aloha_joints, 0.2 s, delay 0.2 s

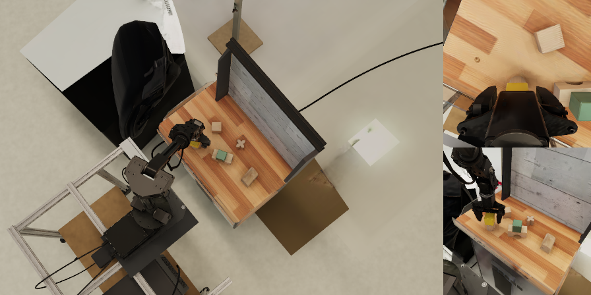R joints 22 5 44 0 40 -9, 224 94 51, 2 1 -100, 50 -86 0, 55. Camera 78 -206 1432, 14 17 -98, 77 -64 0
[0.386, 0.089, 0.761, 0.007, 0.692, -0.148, 0.98]

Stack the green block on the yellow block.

[0.291, -0.070, 0.718, 0.009, 0.896, -0.250, 1.00]
